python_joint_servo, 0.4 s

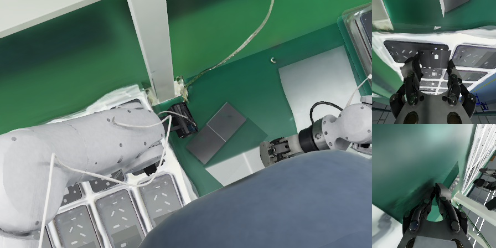R joints -69 -25 25 -95 -157 3 -30, 234 -183 10, 9 70 -70, 15 69 71, 0. L joints -17 -97 62 -88 -13 -3 -26, 335 61 57, 3 0 -100, -100 -8 -3, 62. Camera 188 24 1068, 17 -7 -98, -38 -93 0
right.servo_j([-1.213, -0.440, 0.430, -1.657, -2.742, 0.044, -0.518])
right.gripper.move(0.000)
left.servo_j([-0.297, -1.699, 1.091, -1.532, -0.221, -0.050, -0.459])
left.gripper.move(0.062)

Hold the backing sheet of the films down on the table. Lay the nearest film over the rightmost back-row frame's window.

right.servo_j([-1.218, -0.443, 0.422, -1.652, -2.752, 0.026, -0.515])
left.servo_j([-0.301, -1.701, 1.123, -1.519, -0.135, -0.103, -0.418])
left.gripper.move(0.057)
